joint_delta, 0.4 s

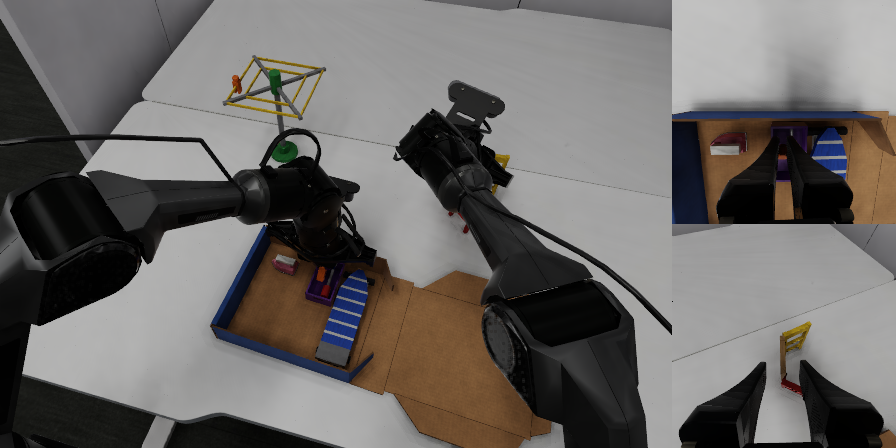R joints 29 139 -121 -46 56 74, 569 -130 142, 65 -29 -70, -40 -92 0, 36. L joints -35 125 -89 8 49 -38, 387 57 47, 19 0 -98, -8 -100 -1, 9. Camera 5 -61 689, 57 15 -81, 25 -97 0

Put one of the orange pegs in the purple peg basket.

R500500500500500500499 L503511497501477506513
